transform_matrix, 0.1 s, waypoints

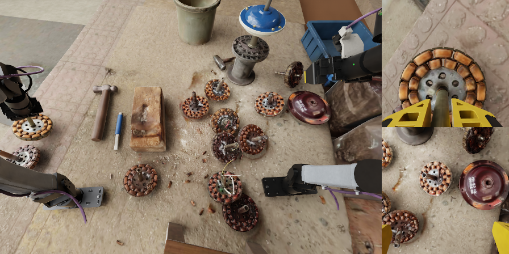R 275 -443 320, 48 -1 -88, 2 -100 2, 93. L 303 598 120, 16 50 -85, 50 -78 -37, 15. Camera -82 -3 716, 45 -4 -89, -6 -100 2
right matrix: 0.878 0.019 0.478 0.275 0.025 -1.000 -0.006 -0.443 0.478 0.017 -0.878 0.320; gripper: 0.093
left matrix: 0.850 0.504 0.156 0.303 0.372 -0.782 0.500 0.598 0.374 -0.367 -0.852 0.120; gripper: 0.015

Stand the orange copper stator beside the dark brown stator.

right matrix: 0.878 0.019 0.478 0.274 0.025 -1.000 -0.006 -0.443 0.478 0.017 -0.878 0.320
left matrix: 0.875 0.471 0.110 0.291 0.388 -0.820 0.421 0.583 0.289 -0.326 -0.900 0.077; gripper: 0.000
